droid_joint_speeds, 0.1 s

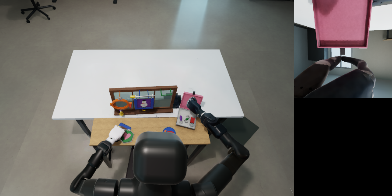R joints -52 -55 53 7 -95 -4 -4, 599 -272 182, 91 -22 -34, 24 97 0, 0, tips 1 97 165, 2 122 176, -12 97 120, -32 101 120, -51 103 118. L joints -8 40 -17 -23 58 -1 -27, 390 213 11, 26 -13 -96, 83 -47 29, 0, tips -13 116 153, -13 147 158, 5 116 106, 20 117 104, 41 119 104. Camera -81 41 1200, 56 1 -83, 3 -100 1

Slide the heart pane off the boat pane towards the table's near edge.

[0.00, 0.00, 0.00, 0.00, 0.00, 0.00, 0.00, 1.00, 0.000, 0.000, 0.000, 0.000, 0.000, 0.000, 0.000, 0.000, 0.000, 0.000, 0.000, 0.000, 0.000, 0.000, 0.000, 0.00, -0.03, -0.02, -0.03, 0.02, 0.02, -0.02, 1.00, 0.000, 0.000, 0.000, 0.000, 0.000, 0.000, 0.000, 0.000, 0.000, 0.000, 0.000, 0.000, 0.000, 0.000, 0.000]
